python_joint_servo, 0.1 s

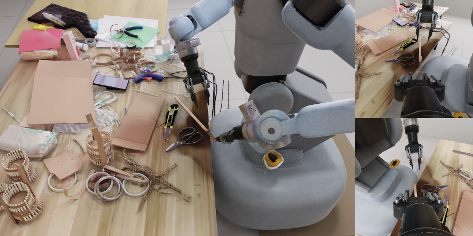R joints -64 44 0 113 -10 -7 -70, 191 -55 106, -22 64 -74, 94 33 1, 45. L joints 115 -62 -26 -124 16 12 36, 144 89 72, 34 -59 -73, -87 -49 -1, 35. Camera 371 918 973, -6 -72 -69, -100 9 0
right.servo_j([-1.125, 0.771, 0.000, 1.974, -0.176, -0.118, -1.225])
right.gripper.move(0.045)
left.servo_j([2.010, -1.086, -0.458, -2.160, 0.279, 0.204, 0.620])
left.gripper.move(0.035)

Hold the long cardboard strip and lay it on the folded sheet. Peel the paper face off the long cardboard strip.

right.servo_j([-1.071, 0.800, -0.055, 1.950, -0.204, -0.115, -1.259])
right.gripper.move(0.040)
left.servo_j([1.986, -1.084, -0.424, -2.147, 0.300, 0.217, 0.628])
left.gripper.move(0.030)
